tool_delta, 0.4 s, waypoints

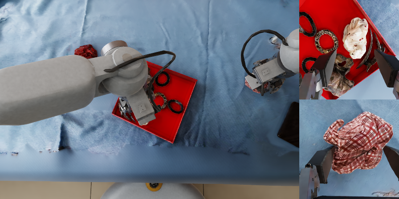R 366 810 221, 9 99 4, -42 0 91, 69. L -46 737 118, 4 99 -9, -91 0 -42, 59. Camera 856, -2 98 19, 100 2 0

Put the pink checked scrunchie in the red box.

R499502484500500500475 L500500500500500500501
